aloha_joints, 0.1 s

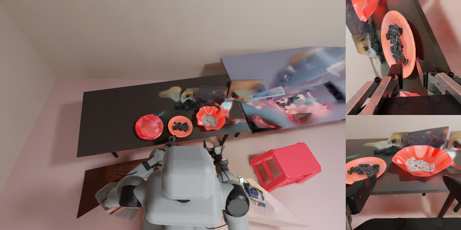R joints -103 76 34 127 13 -11 -5, 413 -206 143, 95 15 -29, 16 -99 -1, 100. L joints 60 -56 13 -120 67 30 43, 455 49 71, 76 -26 -60, -56 19 -80, 22. Camera -119 34 1328, 52 2 -85, 4 -100 0
[1.041, -0.978, 0.226, -2.098, 1.167, 0.518, 0.754, 0.21, -1.791, 1.332, 0.601, 2.224, 0.219, -0.188, -0.083, 1.00]

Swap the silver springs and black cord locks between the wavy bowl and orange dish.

[1.053, -1.025, 0.211, -2.028, 1.185, 0.474, 0.723, 0.20, -1.791, 1.332, 0.601, 2.224, 0.219, -0.188, -0.083, 1.00]
